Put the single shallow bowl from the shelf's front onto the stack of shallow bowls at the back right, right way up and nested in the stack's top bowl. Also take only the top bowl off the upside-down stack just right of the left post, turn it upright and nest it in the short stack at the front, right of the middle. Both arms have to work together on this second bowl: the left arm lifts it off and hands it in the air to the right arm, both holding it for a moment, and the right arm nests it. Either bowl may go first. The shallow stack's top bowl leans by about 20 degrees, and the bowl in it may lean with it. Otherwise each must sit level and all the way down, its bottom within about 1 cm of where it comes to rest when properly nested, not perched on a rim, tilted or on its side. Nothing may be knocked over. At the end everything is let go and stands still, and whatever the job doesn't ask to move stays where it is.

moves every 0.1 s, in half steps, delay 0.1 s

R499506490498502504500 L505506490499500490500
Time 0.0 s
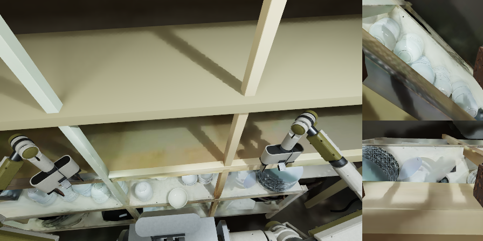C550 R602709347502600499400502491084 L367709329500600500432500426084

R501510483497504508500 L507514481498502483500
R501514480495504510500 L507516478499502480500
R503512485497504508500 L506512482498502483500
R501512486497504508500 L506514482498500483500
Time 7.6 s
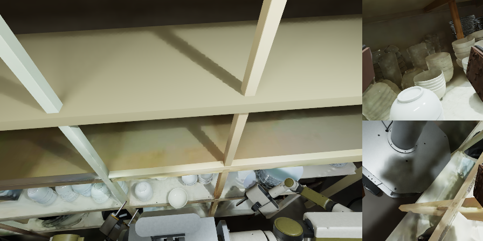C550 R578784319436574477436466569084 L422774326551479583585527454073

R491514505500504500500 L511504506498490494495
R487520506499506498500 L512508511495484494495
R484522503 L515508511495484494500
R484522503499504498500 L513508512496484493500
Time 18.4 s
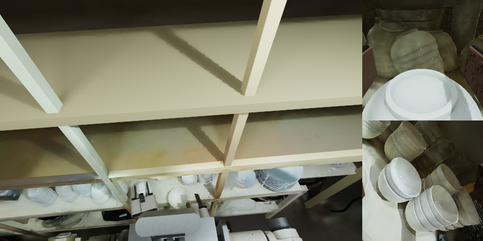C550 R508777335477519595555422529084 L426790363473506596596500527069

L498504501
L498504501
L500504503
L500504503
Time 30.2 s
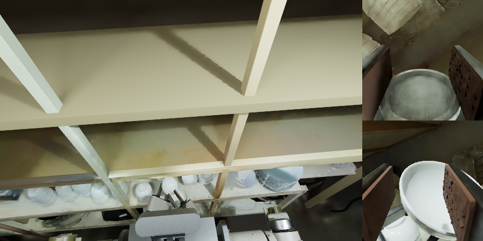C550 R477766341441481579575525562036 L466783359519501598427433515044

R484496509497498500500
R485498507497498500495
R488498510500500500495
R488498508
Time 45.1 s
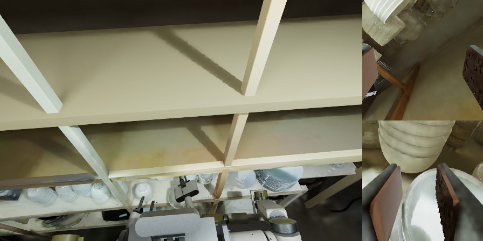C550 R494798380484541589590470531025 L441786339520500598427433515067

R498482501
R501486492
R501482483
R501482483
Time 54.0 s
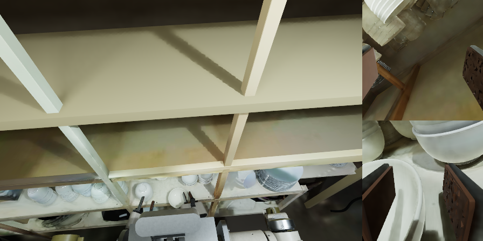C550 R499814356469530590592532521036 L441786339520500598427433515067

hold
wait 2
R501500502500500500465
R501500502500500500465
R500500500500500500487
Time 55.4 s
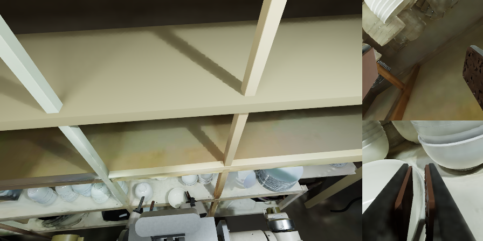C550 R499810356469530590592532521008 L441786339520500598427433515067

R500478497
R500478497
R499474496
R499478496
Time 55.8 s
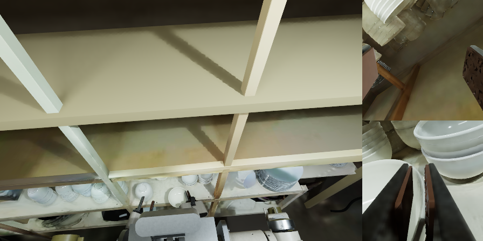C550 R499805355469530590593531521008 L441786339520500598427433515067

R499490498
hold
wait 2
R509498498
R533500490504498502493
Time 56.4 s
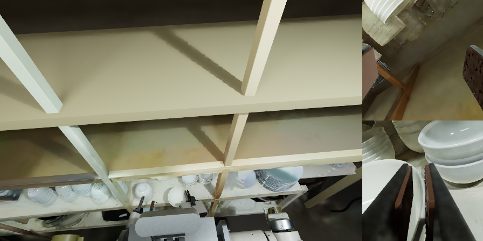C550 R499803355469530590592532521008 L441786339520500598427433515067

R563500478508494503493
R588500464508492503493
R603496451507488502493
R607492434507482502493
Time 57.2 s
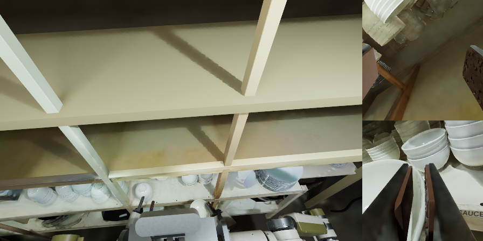C550 R532797332448520583583535544008 L441786339520500598427433515067

R558484420493476495493
R543488439493482498493
R525494465496490498493
R511498485
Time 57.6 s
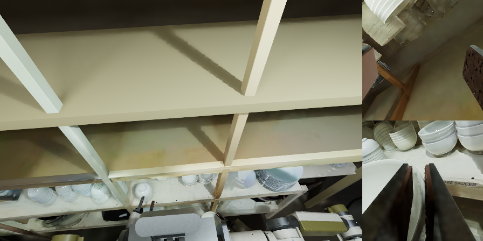C550 R543793317436524573576535555008 L441786339520500598427433515067

hold
hold
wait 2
R505498506
R518486524506494500493
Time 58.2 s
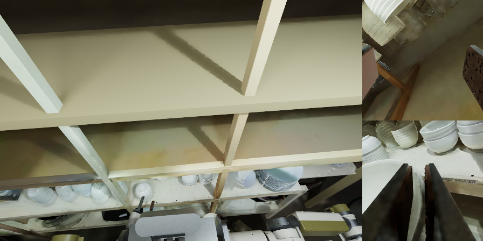C550 R544793316435525572575536556008 L441786339520500598427433515067

R534472542513488499493
R554464562517484496493
R570456572519482491493
R587448578519482486493
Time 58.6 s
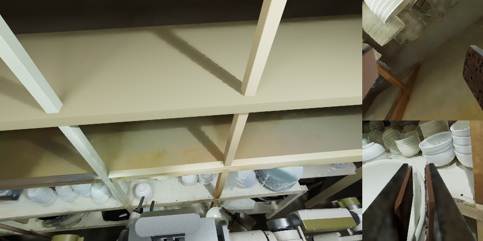C550 R552787325428519567569530566008 L441786339520500598427433515067

R597446578517484480493
R605444576514488477493
R613442569512494477493
R609444559509498477493
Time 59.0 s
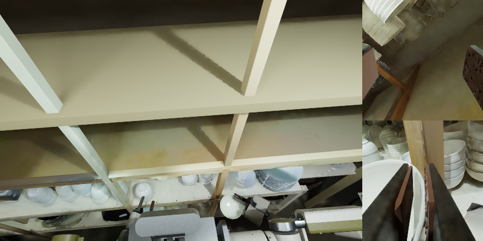C550 R572776340424522560564514576008 L441786339520500598427433515067

R597450548507502478493
R575460535507502483493
R547476520503502492493
R518490508
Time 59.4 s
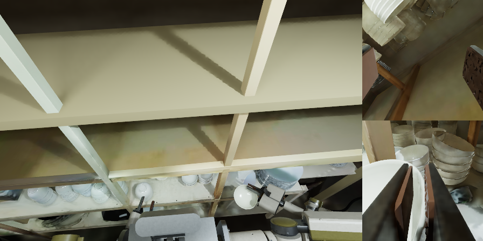C550 R590767349427530562565502576008 L441786339520500598427433515067

R504498502
hold
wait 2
R500498506
R497494515503504503493
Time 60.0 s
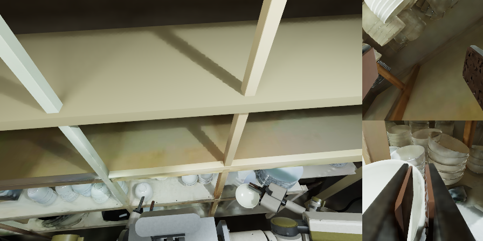C550 R592766350428530562565501576008 L441786339520500598427433515067

R494490529504508507493
R490490543502512509493
R489484555505514512493
R488482563505516515493
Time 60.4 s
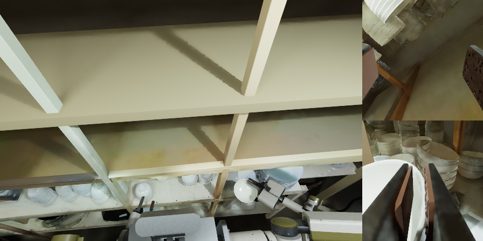C550 R591764358431525568571503571008 L441786339520500598427433515067

R489482573503520516493
R489482579503522519493
R490486580501522520493
R490490580499524520493
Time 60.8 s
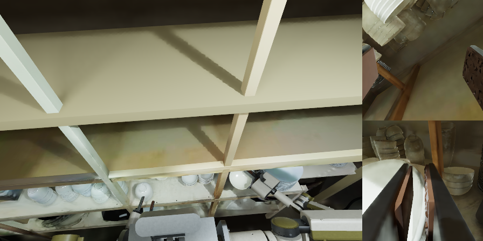C550 R589760374440515579580511558008 L441786339520500598427433515067

R489494581496524520493
R486500578494522521493
R485506574491522521493
R480512568489520520493
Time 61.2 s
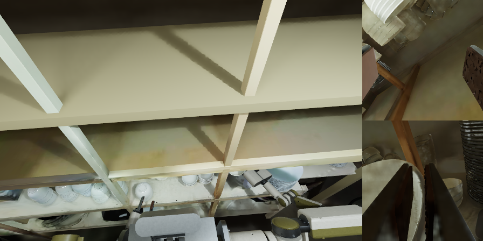C550 R587760393456511589588528540008 L441786339520500598427433515067

R477516565486518520493
R475522559483516520493
R471526552484514519493
R464528544483510517493
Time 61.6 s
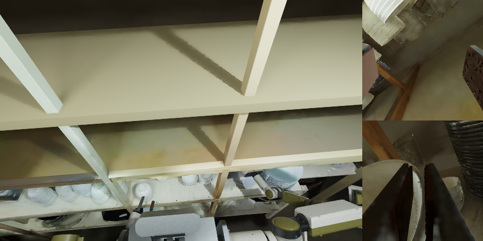C550 R583764405465515593587542526008 L441786339520500598427433515067

R462528538483508517493
R461526531485508516493
R463526524485506513493
R466522519486504512493
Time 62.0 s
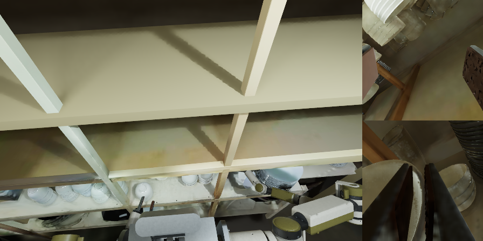C550 R574771413470524592582556513008 L441786339520500598427433515067

R471518512489502509493
R478512508491500505494
R485506505
R494500502
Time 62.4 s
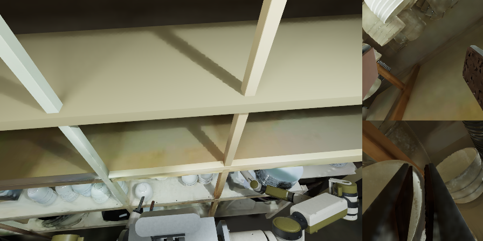C550 R570774415469528591580560508008 L441786339520500598427433515067

hold
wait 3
R500510500496500501494
R498520501493500504494
R498514501
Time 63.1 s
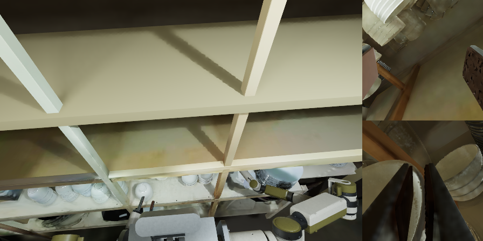C550 R569775415469530590579561507008 L441786339520500598427433515067

R499512498496500501494
R497516497493500501494
R497516500493500501494
R498514501
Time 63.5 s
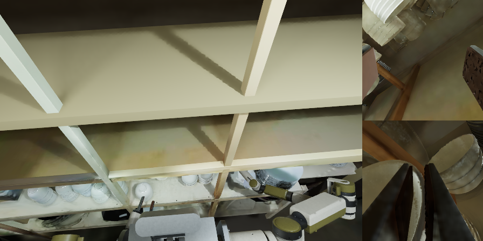C550 R569779415469534589579562504008 L441786339520500598427433515067

R500512500496498501494
R499512498494498502494
R500510500
R500510500496500501494
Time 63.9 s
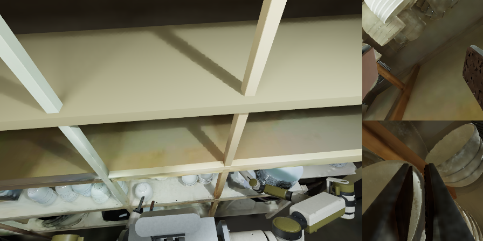C550 R568781415467536587578563503008 L441786339520500598427433515067

R499510498
R497508500497500500494
R497508500
R500506500497500503494
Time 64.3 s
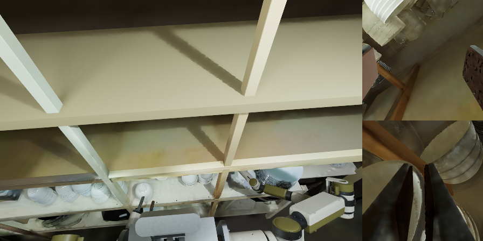C550 R569783415467539586578563501008 L441786339520500598427433515067

R500506500
R500506500
R500504500497500500494
R500504500
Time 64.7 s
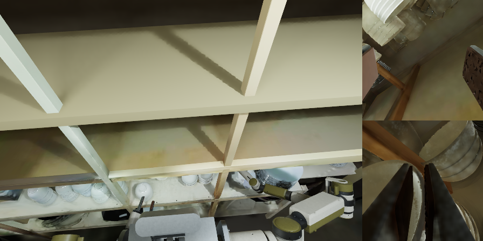C550 R569785415467539586577563501008 L441786339520500598427433515067

R499504498
R500506500497500500494
R500506500
R500504500
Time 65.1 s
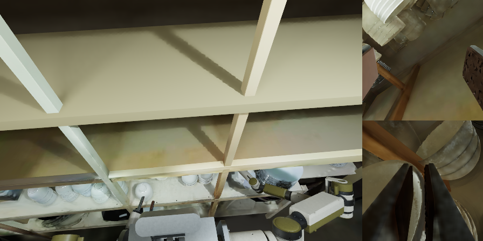C550 R569785415467541585578563499008 L441786339520500598427433515067

R497504500498500501494
R499506498
R500506500498500501494
R500506500
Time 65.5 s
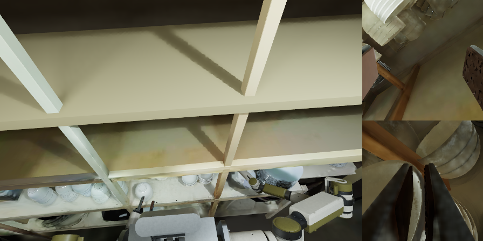C550 R568786415467541585577564499008 L441786339520500598427433515067

R500502500497500500494
hold
hold
hold
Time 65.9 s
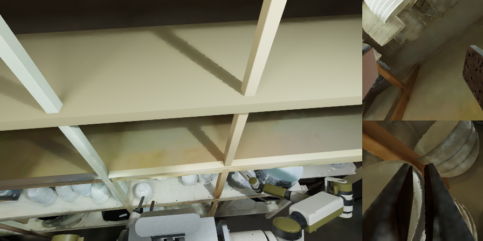C550 R569787415467542584577564498008 L441786339520500598427433515067

hold
R500500500500500500534
R500500500500500500534
R500502500500498500517
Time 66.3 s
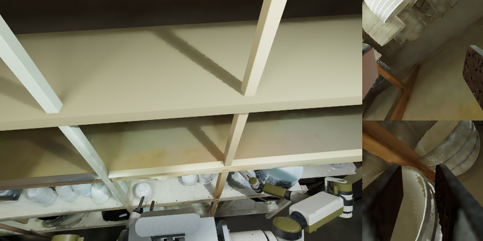C550 R568787415467542584577564498041 L441786339520500598427433515067

hold
hold
hold
R507492502
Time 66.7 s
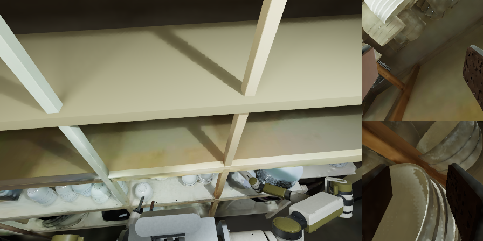C550 R568787415466542584576564499041 L441786339520500598427433515067

R517484504
R518482506
R518482500503502500500
R519482494506500500500
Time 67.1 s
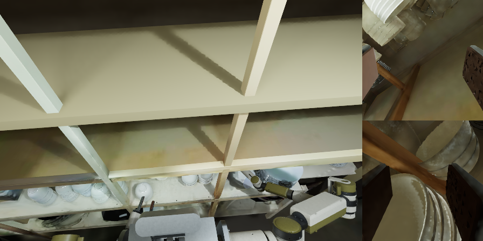C550 R570784415466542584577564499041 L441786339520500598427433515067

R516486494
R514490488504500502500
R510492484507500502500
R508496482507500502500
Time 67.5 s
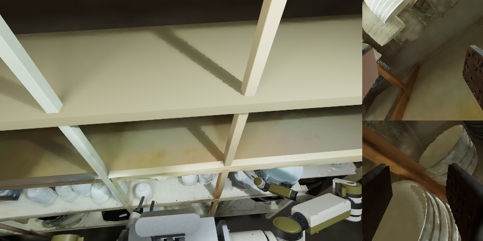C550 R573780414466538586576565502041 L441786339520500598427433515067

R505496485507500502500
R505498485
R505500485503500500500
R505498488506500500500
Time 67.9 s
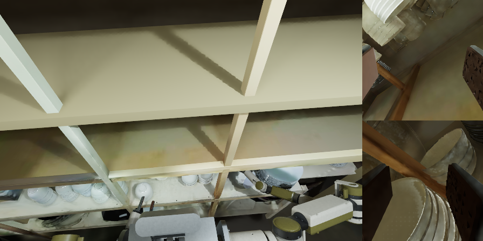C550 R575779410466533588575566505041 L441786339520500598427433515067

R504500489
R504502489503500500500
R502500490504500502500
R501500492
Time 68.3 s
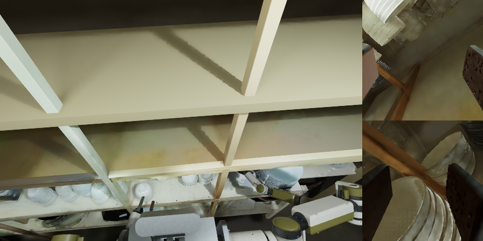C550 R575779408466531589575566506041 L441786339520500598427433515067

R502500493
R502502493
R502502493
R502500493501500502500
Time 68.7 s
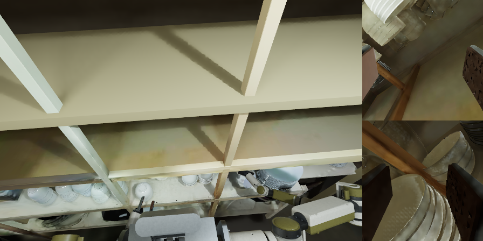C550 R576779407465530589575566507041 L441786339520500598427433515067

R502500496
R500502494
R500500494
R502500496
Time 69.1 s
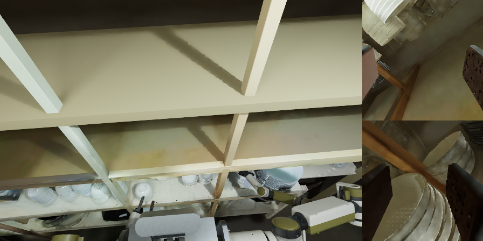C550 R576779406465529589574566507041 L441786339520500598427433515067

R502502496503500500500
R500502494
R499502493
R502500496
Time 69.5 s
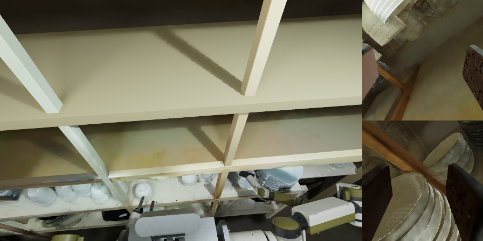C550 R576779405466528590575566508041 L441786339520500598427433515067

R502502496
R500502494
R500500494
hold
